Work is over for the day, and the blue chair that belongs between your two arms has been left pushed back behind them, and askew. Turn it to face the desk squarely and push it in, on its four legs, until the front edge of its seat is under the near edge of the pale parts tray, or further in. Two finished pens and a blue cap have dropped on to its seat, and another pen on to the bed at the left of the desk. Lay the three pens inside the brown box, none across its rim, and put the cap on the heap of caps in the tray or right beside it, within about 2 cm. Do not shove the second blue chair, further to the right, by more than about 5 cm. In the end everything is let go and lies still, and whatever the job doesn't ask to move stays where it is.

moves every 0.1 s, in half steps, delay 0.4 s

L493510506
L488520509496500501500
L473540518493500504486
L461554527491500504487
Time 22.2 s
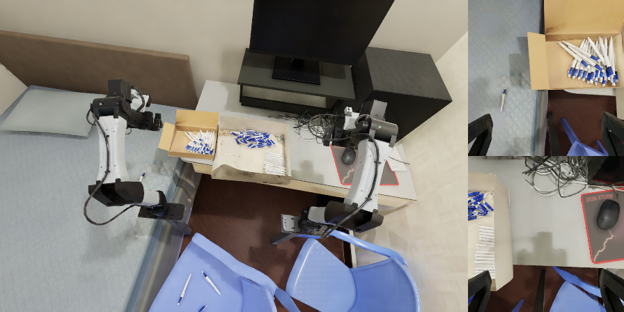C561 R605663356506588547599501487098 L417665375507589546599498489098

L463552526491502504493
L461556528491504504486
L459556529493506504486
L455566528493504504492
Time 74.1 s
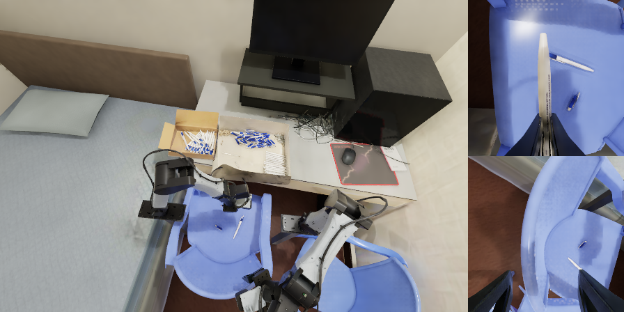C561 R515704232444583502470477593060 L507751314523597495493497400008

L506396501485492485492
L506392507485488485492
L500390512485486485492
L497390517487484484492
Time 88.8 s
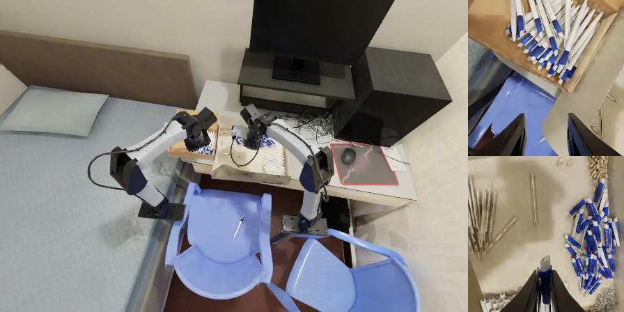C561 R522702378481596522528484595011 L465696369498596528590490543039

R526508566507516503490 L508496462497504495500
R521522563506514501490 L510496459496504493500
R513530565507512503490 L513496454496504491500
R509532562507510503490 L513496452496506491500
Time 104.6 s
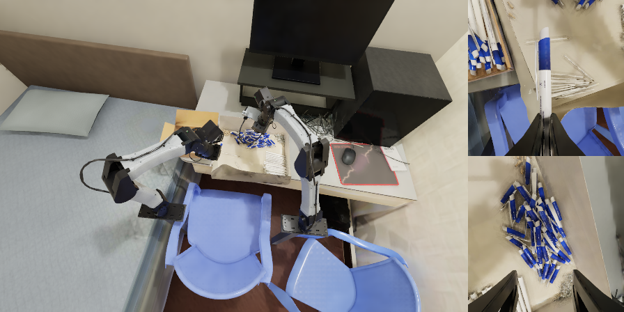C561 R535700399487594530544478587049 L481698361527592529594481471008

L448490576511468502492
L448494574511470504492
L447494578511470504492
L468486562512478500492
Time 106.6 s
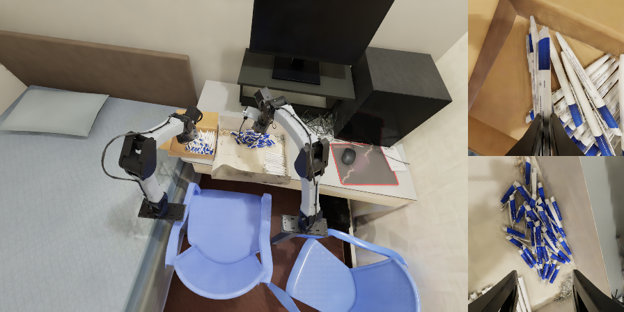C561 R535700399487594530544478587049 L443721395482593533593505537008

L506514519509498494492
L505512515507498494492
L502512510503498495516
L501512506501498496516
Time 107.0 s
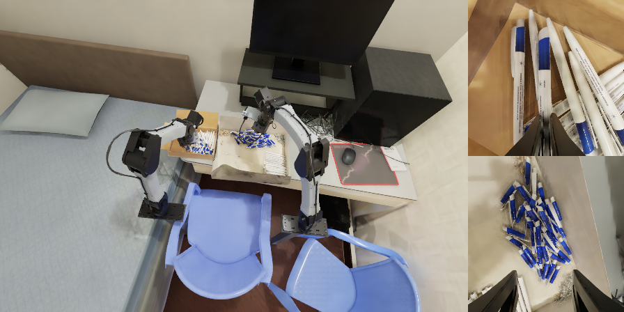C561 R535700399487594530544478587049 L442729396480592534591504542008

L501510504499500496513
L500510500
L500510500
L500510500
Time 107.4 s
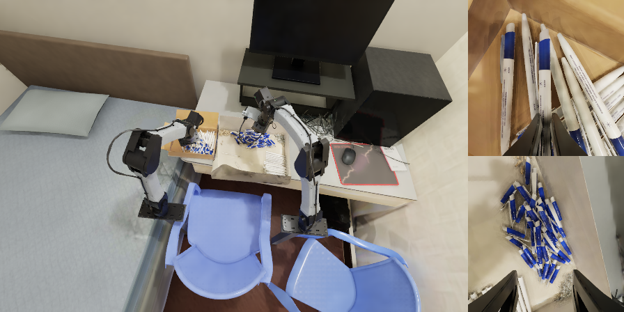C561 R535700399487594530544478587049 L443729398481591537591502542023

L500480502
L501450506
L501404516499500496507
L504362530503500495507
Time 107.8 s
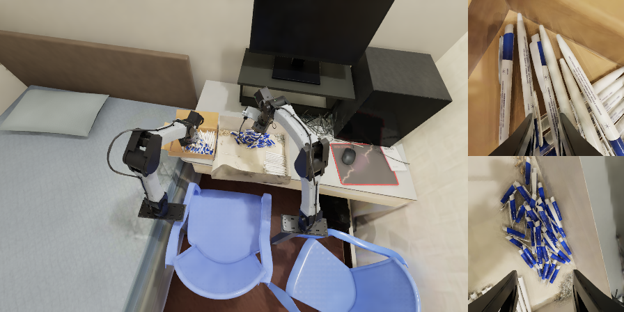C561 R535700399487594530544478587049 L443729398481591537591502542023

L506340538505500495523
L502340530503500495520
L498392511497500496511
L493450493492502500500
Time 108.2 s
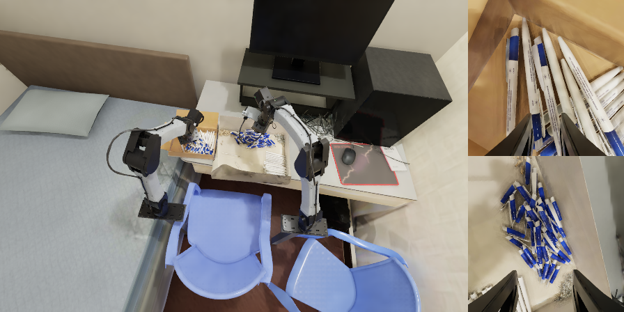C561 R535700399487594530544478587049 L443721400480591535590503543030

L492496481488502500500
L495504487490502500500
L500494498
L500490502
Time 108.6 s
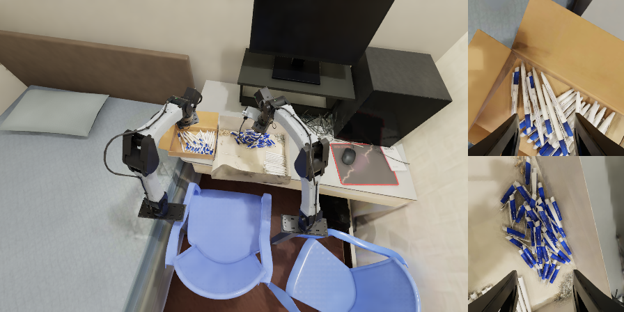C561 R535700399487594530544478587049 L445700406481590540590499544049

L501486506503502495500
L504486507503502495500
L502486508505502495500
L504486507505502495500
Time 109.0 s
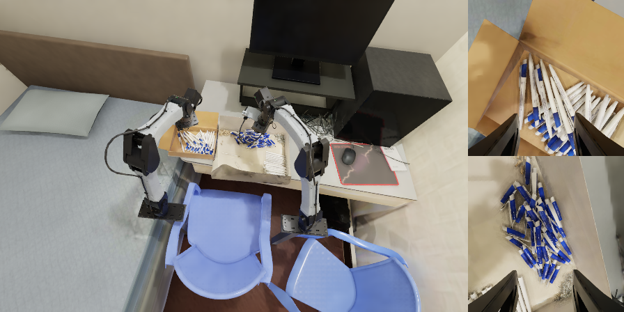C561 R535700399487594530544478587049 L444703403479591535590504544050

L504486507505502495500
L504486507505502495500
L502486508505502495500
L502486508505502495500
L504486507505502495500
L504486507505502495500
L504486507505502495500
L504486507503502495500
L504486507503502495500
L504486507505502495500
L504486507505502495500
L504486507505502495500
L503486505504502497500
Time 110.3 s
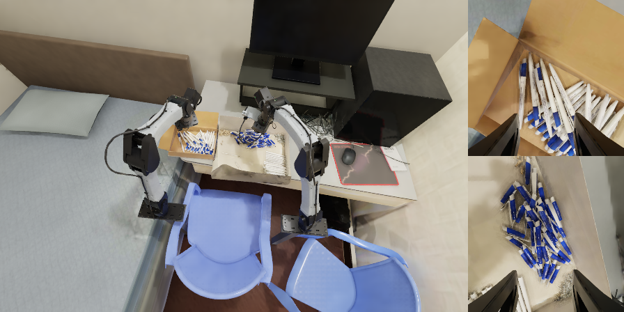C561 R535700399487594530544478587049 L444703403480592534590503544050

done
